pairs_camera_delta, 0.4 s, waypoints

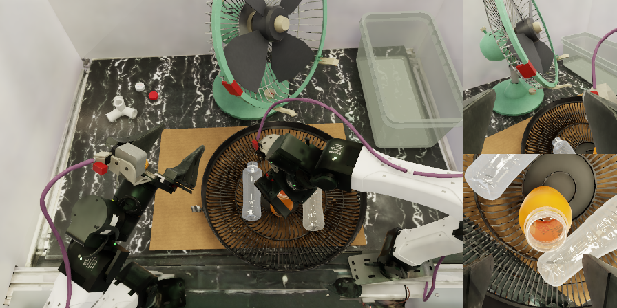R 137 98 866, -27 20 94, 70 -63 33, 87. L -99 -24 671, 48 -86 15, 85 43 -30, 87. Camera 942, -5 -50 -86

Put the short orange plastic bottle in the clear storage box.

R: position x=-10 y=+17 z=+63 rotation rx=+0.8 ry=+4.5 rz=+6.6
